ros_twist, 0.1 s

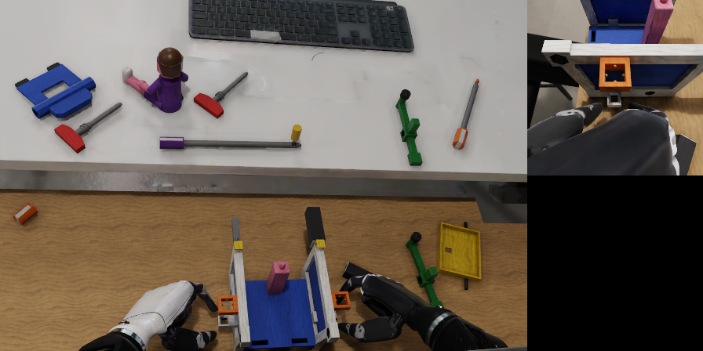R 331 -41 -80, -4 72 -70, 100 7 1, 30, tips -22 90 167, -23 140 175, -27 102 120, -46 104 116, -64 103 111. L 314 144 -84, 2 -74 -67, 100 4 -2, 30, tips -6 90 165, -5 141 175, 7 99 121, 26 105 118, 44 109 116. Camera 8 192 713, 57 -13 -81, -2 -99 14

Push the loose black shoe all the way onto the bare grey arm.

right_twist: {linear: {x: -0.002, y: 0.009, z: 0.003}, angular: {x: 0.00, y: 0.00, z: 0.00}}
right_gripper: {position: 0.036}
right_thumb: {thumb_x: 0.000, thumb_y: 0.000, thumb_z: 0.000}
right_index: {index_x: 0.000, index_y: 0.000, index_z: 0.000}
right_middle: {middle_x: 0.000, middle_y: 0.000, middle_z: 0.000}
right_ring: {ring_x: 0.000, ring_y: 0.000, ring_z: 0.000}
right_little: {little_x: 0.000, little_y: 0.000, little_z: 0.000}
left_twist: {linear: {x: -0.005, y: -0.002, z: -0.004}, angular: {x: 0.01, y: 0.04, z: -0.02}}
left_gripper: {position: 0.036}
left_thumb: {thumb_x: 0.000, thumb_y: 0.000, thumb_z: 0.000}
left_index: {index_x: 0.000, index_y: 0.000, index_z: 0.000}
left_middle: {middle_x: 0.000, middle_y: 0.000, middle_z: 0.000}
left_ring: {ring_x: 0.000, ring_y: 0.000, ring_z: 0.000}
left_little: {little_x: 0.000, little_y: 0.000, little_z: 0.000}
